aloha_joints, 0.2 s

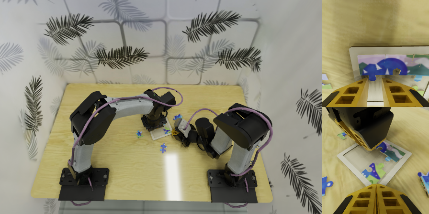R joints 36 106 8 66 -26 -14, 206 -72 15, 37 80 -47, 91 -42 -1, 0. L joints -52 117 78 -51 0 -74, 228 22 17, 0 1 -100, 38 -92 -1, 17. Camera -123 -16 866, 48 1 -88, 1 -100 0
[-0.899, 2.048, 1.365, -0.895, 0.000, -1.290, 0.18, 0.627, 1.845, 0.136, 1.157, -0.445, -0.249, 0.00]

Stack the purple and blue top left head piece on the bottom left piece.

[-0.899, 2.055, 1.353, -0.879, -0.003, -1.285, 0.19, 0.628, 1.846, 0.125, 1.079, -0.436, -0.259, 0.00]
